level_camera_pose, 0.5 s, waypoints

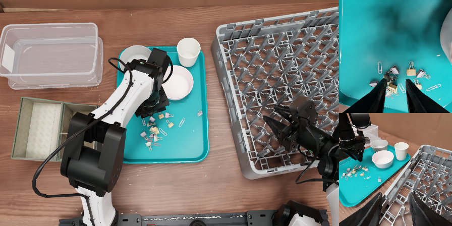R 260 702 219, -62 40 67, 74 1 67, 39. L -66 844 275, -1 100 -4, 93 2 38, 28. Camera 906, -1 95 30, 100 1 0
R565676305438540567574501567039 L484711319499600496593502538028

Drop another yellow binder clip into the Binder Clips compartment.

R565675305438540567574501568040 L489717321501600498589500545027
